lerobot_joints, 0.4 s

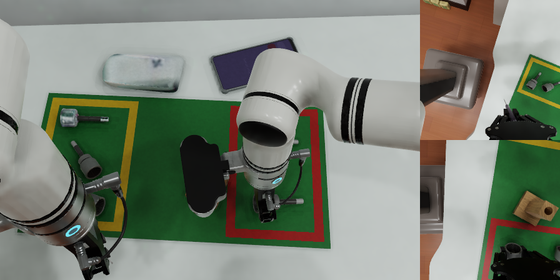R joints 70 98 -152 -69 75 73 -27, 320 -108 40, 0 -9 -100, 100 5 0, 33. L joints -79 -70 135 115 -96 -87 -200, 226 112 225, 0 0 -100, 96 28 0, 10. Camera 100 -4 763, 42 -4 -91, -9 -100 0
{"right_j1.pos": 69.8, "right_j2.pos": 97.8, "right_j3.pos": -151.9, "right_j4.pos": -69.4, "right_j5.pos": 75.0, "right_j6.pos": 72.7, "right_j7.pos": -26.9, "right_grip.pos": 53, "left_j1.pos": -79.1, "left_j2.pos": -69.9, "left_j3.pos": 134.8, "left_j4.pos": 114.6, "left_j5.pos": -96.0, "left_j6.pos": -86.8, "left_j7.pos": -199.6, "left_grip.pos": 17}

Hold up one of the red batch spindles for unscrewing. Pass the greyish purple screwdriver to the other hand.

{"right_j1.pos": 68.6, "right_j2.pos": 100.2, "right_j3.pos": -152.9, "right_j4.pos": -66.6, "right_j5.pos": 73.7, "right_j6.pos": 70.9, "right_j7.pos": -27.6, "right_grip.pos": 75, "left_j1.pos": -79.3, "left_j2.pos": -69.9, "left_j3.pos": 135.1, "left_j4.pos": 114.4, "left_j5.pos": -96.2, "left_j6.pos": -86.8, "left_j7.pos": -149.7, "left_grip.pos": 0}
